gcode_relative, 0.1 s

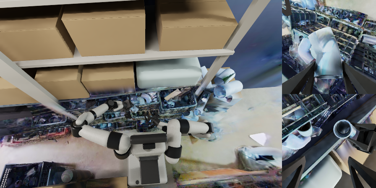R 297 -35 1031, 79 61 -8, -47 69 56, 79. L 361 105 1050, 21 -50 -84, -17 83 -54, 48. Camera -139 35 2209, 47 -2 -88, -8 -100 -2

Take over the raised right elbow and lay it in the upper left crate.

T1 G91 G1 X8.7 Y1.6 Z1.0 A-2.4 B2.3 C-0.6 S80.3
T2 G91 G1 X-1.0 Y20.4 Z0.0 A3.2 B-5.7 C1.2 S4.6
